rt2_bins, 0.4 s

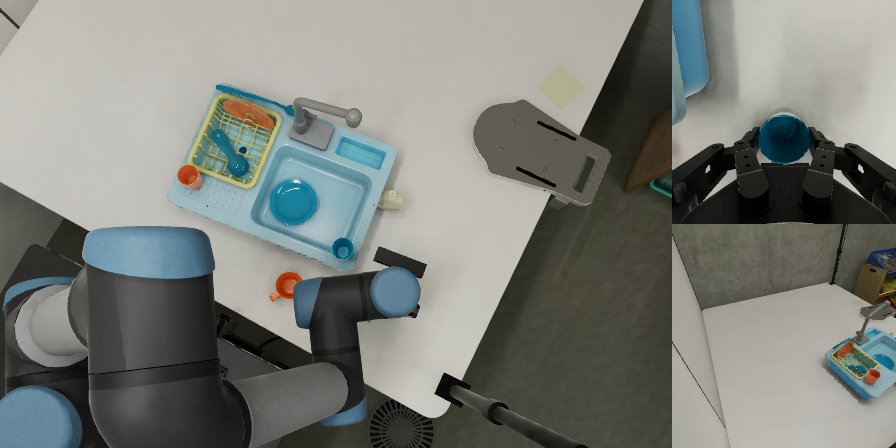R 398 -370 43, -1 1 -100, 9 -100 -1, 52. Camera 308 -313 1191, 16 8 -98, 45 -90 0

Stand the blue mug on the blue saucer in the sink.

0 128 127 137 128 128 128 220
